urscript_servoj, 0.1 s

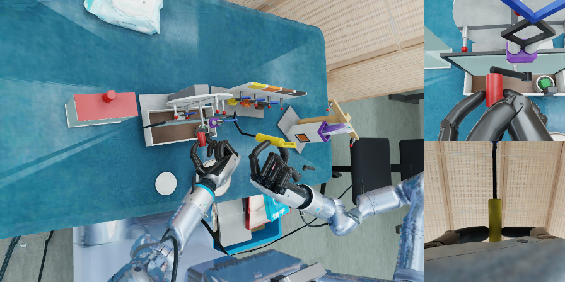R joints 72 -79 14 -121 -70 63 -142, 362 77 389, 99 9 -7, -9 100 -2, 15, tips -5 100 107, -24 113 138, -25 80 84, -39 82 69, -57 80 61. L joints -50 -70 3 -115 77 56 110, 375 108 173, 56 16 -82, 13 -99 -11, 19, tips 24 95 111, 55 111 138, 46 80 85, 53 84 62, 67 80 48. Camera 347 493 797, 4 -56 -83, -4 -83 55
servoj([1.2610, -1.3772, 0.2360, -2.1034, -1.2287, 1.0985, -2.4708]) # right
rq_move(219) # right
set_thumb([-0.005, 0.100, 0.107]) # right
set_index([-0.024, 0.113, 0.138]) # right
set_middle([-0.025, 0.080, 0.084]) # right
set_ring([-0.039, 0.082, 0.069]) # right
set_little([-0.057, 0.080, 0.061]) # right
servoj([-0.8794, -1.2253, 0.0537, -2.0037, 1.3381, 0.9769, 1.9123]) # left
rq_move(208) # left
set_thumb([0.024, 0.095, 0.111]) # left
set_index([0.055, 0.111, 0.138]) # left
set_middle([0.046, 0.080, 0.085]) # left
set_ring([0.053, 0.084, 0.062]) # left
set_little([0.067, 0.080, 0.048]) # left

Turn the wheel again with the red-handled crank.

servoj([1.2458, -1.4338, 0.2231, -2.0364, -1.2877, 1.1182, -2.4501]) # right
rq_move(254) # right
set_thumb([-0.005, 0.100, 0.108]) # right
set_index([-0.024, 0.112, 0.138]) # right
servoj([-0.8798, -1.2245, 0.0534, -2.0037, 1.3387, 0.9759, 1.9111]) # left
rq_move(255) # left
